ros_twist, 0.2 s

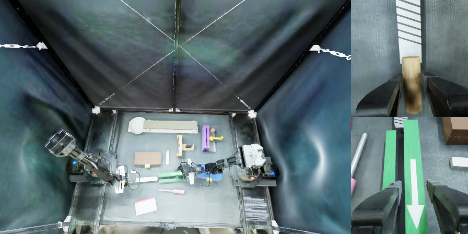R -30 -23 45, -8 85 -52, 100 9 0, 31. L -79 291 28, 3 -26 -97, -100 -10 0, 22. Camera -218 -1 1239, 44 -1 -90, 2 -100 2

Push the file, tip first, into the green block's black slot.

right_twist: {linear: {x: -0.001, y: 0.000, z: 0.003}, angular: {x: 0.00, y: 0.00, z: 0.00}}
right_gripper: {position: 0.038}
left_twist: {linear: {x: 0.000, y: 0.000, z: 0.000}, angular: {x: 0.00, y: 0.00, z: 0.00}}
left_gripper: {position: 0.000}
